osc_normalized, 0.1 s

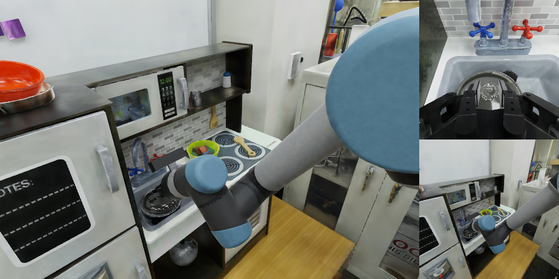R 746 198 43, 77 -1 -64, -1 -100 0, 26. Camera 239 448 523, 65 -57 -50, -68 -73 -4

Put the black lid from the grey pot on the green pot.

[-0.003, -0.127, 0.085, 0.000, 0.000, 0.000, 0.99]
